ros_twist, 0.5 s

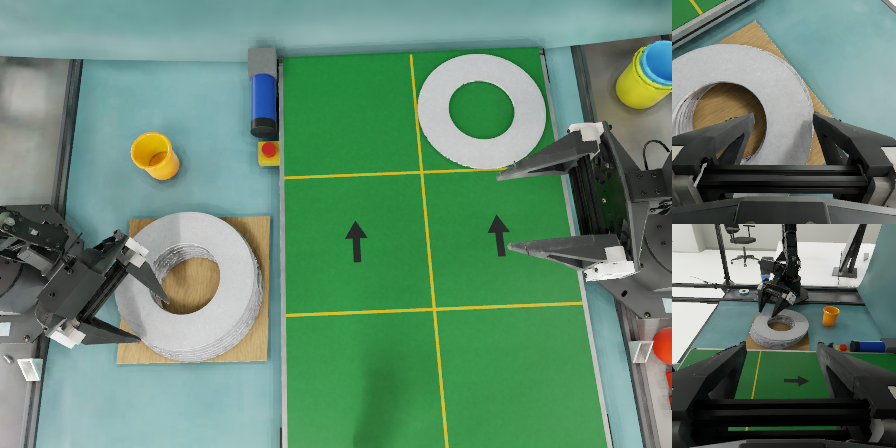R -7 -183 273, -3 99 -12, 100 3 2, 67. L -73 261 56, -42 -58 -70, -81 59 -1, 57. Camera -160 -4 769, 28 0 -96, -4 -100 -1

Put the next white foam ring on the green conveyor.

right_twist: {linear: {x: 0.000, y: 0.000, z: 0.000}, angular: {x: 0.00, y: 0.00, z: 0.00}}
right_gripper: {position: 0.067}
left_twist: {linear: {x: -0.009, y: 0.005, z: -0.015}, angular: {x: 0.00, y: 0.00, z: 0.00}}
left_gripper: {position: 0.058}
